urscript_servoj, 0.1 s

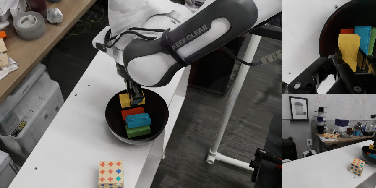R joints -8 19 6 -120 -4 139 -41, 582 -22 90, 0 0 -100, -66 75 0, 32. Camera 324 435 790, 28 -54 -79, -89 -45 0
servoj([-0.1454, 0.3289, 0.1082, -2.0986, -0.0677, 2.4289, -0.7193])
rq_move(165)

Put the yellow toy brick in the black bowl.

servoj([-0.1431, 0.3922, 0.1028, -2.0981, -0.0805, 2.4888, -0.7146])
rq_move(255)
